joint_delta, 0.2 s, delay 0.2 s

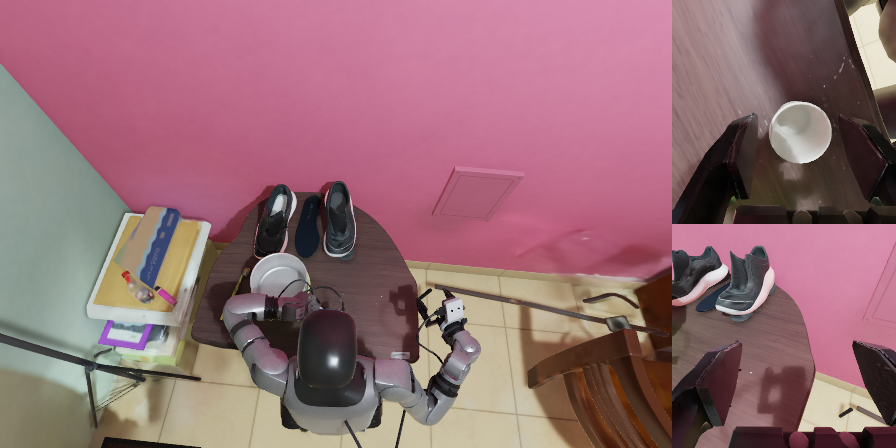R joints 8 -27 -55 -32 28 49 60, 236 -284 189, 89 35 -28, 36 -93 -4, 80. L joints -75 52 -82 -34 -29 50 -43, 163 16 50, -20 -36 -91, -90 44 2, 57. Camera -105 9 1205, 49 -1 -87, 2 -100 2

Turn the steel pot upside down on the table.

L454646630439395457431500
